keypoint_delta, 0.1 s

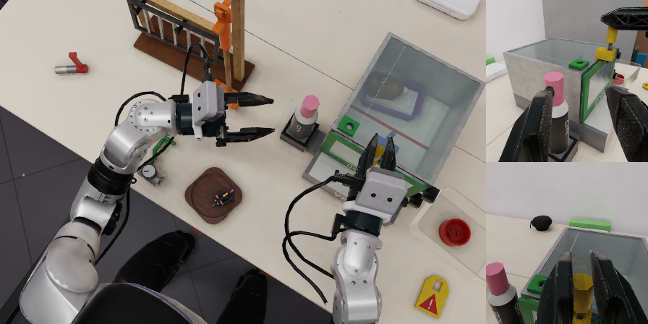R 197 616 177, 29 1 96, 96 -4 -29, 15. L 35 654 231, 100 0 4, 4 0 -100, 42. Camera 849, 0 97 24, 100 0 0

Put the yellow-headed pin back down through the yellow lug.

R499508501514499496485500505 L500500500500500496500500505
